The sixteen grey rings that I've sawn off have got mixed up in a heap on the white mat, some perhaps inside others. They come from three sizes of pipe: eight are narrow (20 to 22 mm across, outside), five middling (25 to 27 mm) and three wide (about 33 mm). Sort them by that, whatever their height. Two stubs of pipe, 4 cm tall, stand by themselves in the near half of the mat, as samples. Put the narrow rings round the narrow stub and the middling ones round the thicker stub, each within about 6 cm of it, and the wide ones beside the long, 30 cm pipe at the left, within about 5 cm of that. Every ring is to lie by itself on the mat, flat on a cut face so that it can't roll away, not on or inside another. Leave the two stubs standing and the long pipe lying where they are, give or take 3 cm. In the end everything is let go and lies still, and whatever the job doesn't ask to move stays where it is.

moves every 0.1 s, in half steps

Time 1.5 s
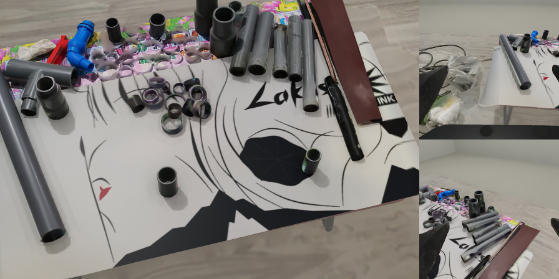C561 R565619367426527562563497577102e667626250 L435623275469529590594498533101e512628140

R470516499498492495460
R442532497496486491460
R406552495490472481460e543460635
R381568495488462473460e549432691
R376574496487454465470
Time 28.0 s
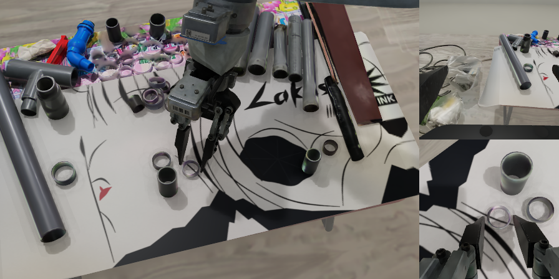C561 R492672339481584449407502537032e585581347 L435623275469529590594498533101e512628140

R500478512511502497500
R500458525521504496500
R496454544545506493500
R500468557566508489500
R499476550571504487500
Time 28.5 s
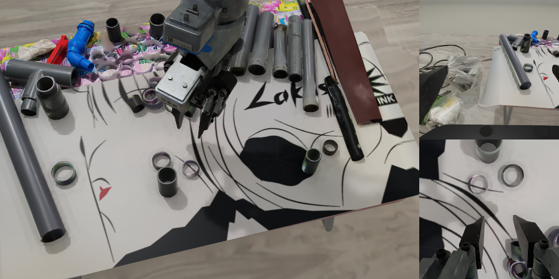C561 R491665352485598487410492544032e587569348 L435623275469529590594498533101e512628140

R500484548572506486500
R501492542555504488500
R501494535540502490500
R504498525521502496500
hold
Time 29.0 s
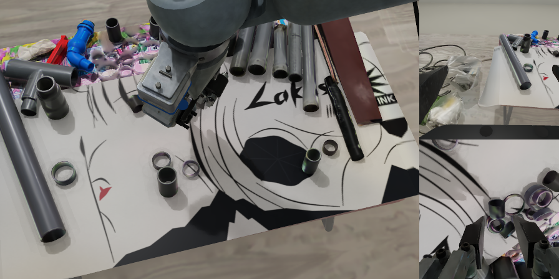C561 R491663361493597525411483542032e580560346 L435623275469529590594498533101e512628140

hold
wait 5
R499520506
R498542512503498499500
R500546512
R500538504
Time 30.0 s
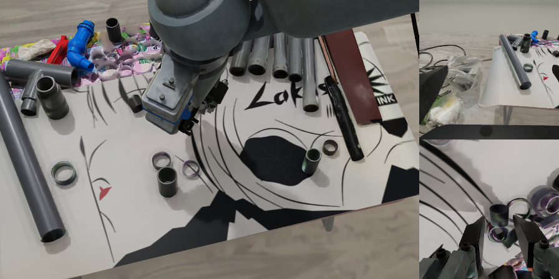C561 R491670363493596526411482541032e579563346 L435623275469529590594498533101e512628140

R497520505
R499514502
R499506502500500500484
R500504500498500499484
R497502501500500500489
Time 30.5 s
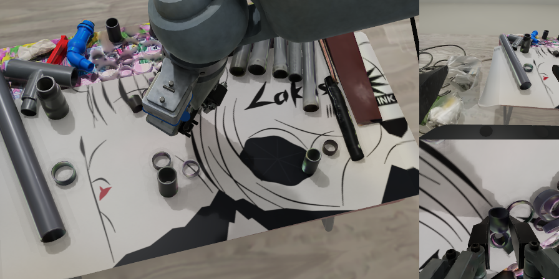C561 R491672364493596525410483541021e579564346 L435623275469529590594498533101e512628140

hold
hold
hold
R501486498500500500506
R501472498
R497454501
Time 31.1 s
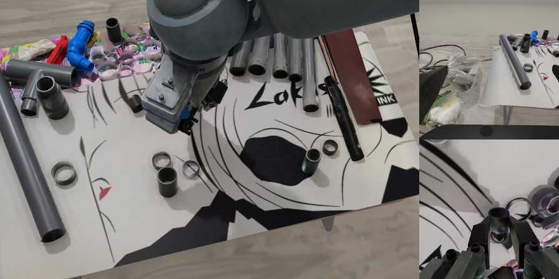C561 R491669363493596525410483541021e579563346 L435623275469529590594498533101e512628140

R496446503
R497464501
R499486502
hold
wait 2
R521500484481498505500
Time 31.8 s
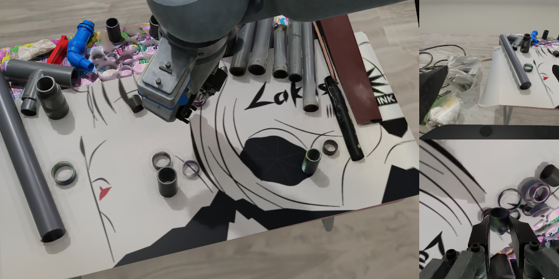C561 R491663363492597523410483541021e582560347 L435623275469529590594498533101e512628140

R541500468466496511500
R560500467449494517500
R561502454435490521500
R564504465433494522500
R557504468434494523500
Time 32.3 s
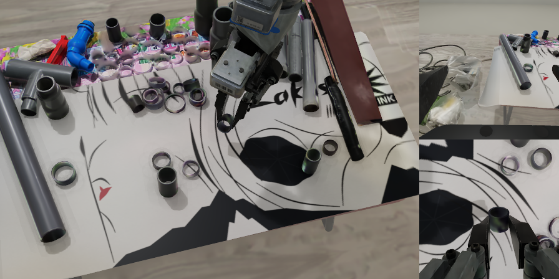C561 R506663350476592469409490540021e604570350 L435623275469529590594498533101e512628140

R560508472434494523500
R561512473434494520500
R565524470440496517500
R565534470446496515500
R543538481470498508500
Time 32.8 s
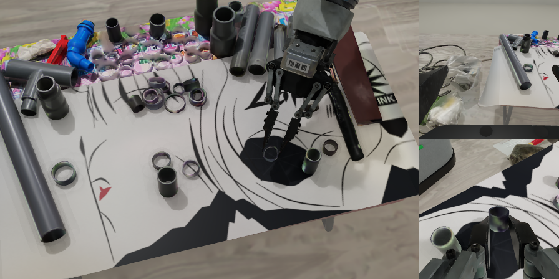C561 R521666340467557425407494537021e610585348 L435623275469529590594498533101e512628140

R525546500
R505520498
R503514499
R501508503500502500514
R499504502500500500508
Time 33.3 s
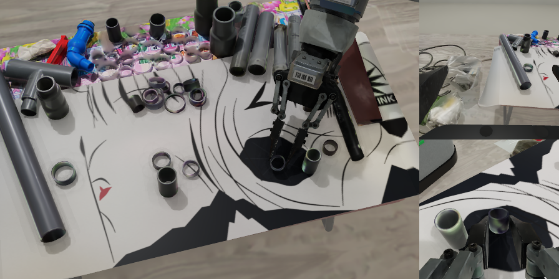C561 R523670340466557425407495538026e609587348 L435623275469529590594498533101e512628140

R500502500500500500505
hold
hold
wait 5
R499484502
R498466503503500499500
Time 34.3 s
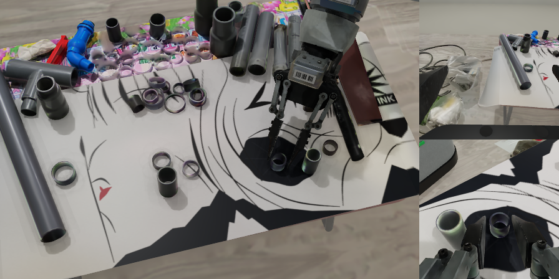C561 R523669340466557425408496538029e608586348 L435623275469529590594498533101e512628140

R470458524517494498509
R446462543530490496509
R413472561549484495506
R400486579561480493500
R388484581568476493500
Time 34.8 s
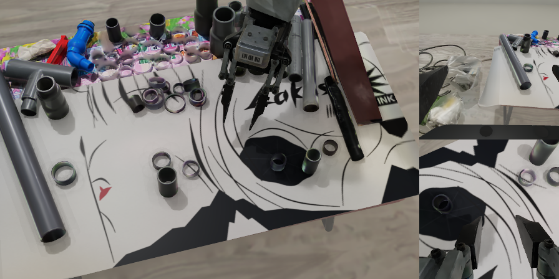C561 R506664354479584450403489522037e593574349 L435623275469529590594498533101e512628140

R387486586574476491500e380422481
R391486583568478493500e377438470
R398488583562478491500
R423492567543488492500
R442492545525494496500
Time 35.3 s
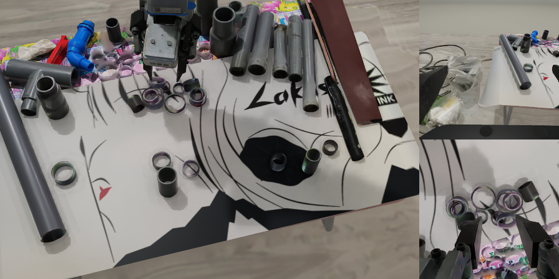C561 R481662372490599495400490499037e567563342 L435623275469529590594498533101e512628140

R477496533512498500500
R493500512
R502500505
hold
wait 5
R498520499503500499500
